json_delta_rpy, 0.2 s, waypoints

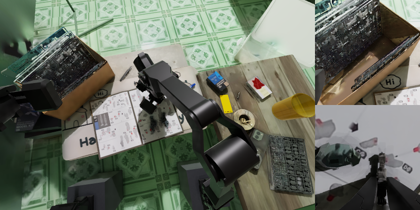R 388 -101 18, 14 -13 -98, 70 -69 20, 7. L 352 230 280, 75 2 -66, 2 -100 0, 86. Camera 177 -56 584, 29 -4 -96, -13 -99 0

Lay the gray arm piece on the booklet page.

{"right": {"position": {"x": -0.2, "y": 0.0, "z": -2.2}, "rotation": {"roll": 0.0, "pitch": -0.2, "yaw": 0.0}, "grip": 0.22}, "left": {"position": {"x": 0.0, "y": 0.0, "z": 0.1}, "rotation": {"roll": 0.0, "pitch": -0.1, "yaw": 0.0}}}
